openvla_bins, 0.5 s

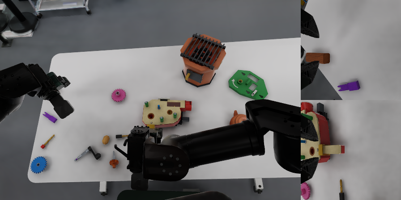R -2 107 804, 12 -8 99, -99 -4 12, 34. L -368 -41 899, -17 6 98, -79 59 -18, 50. Camera 854, -9 -42 -90

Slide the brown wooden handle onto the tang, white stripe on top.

128 128 128 128 128 128 94 112 128 143 134 123 129 137
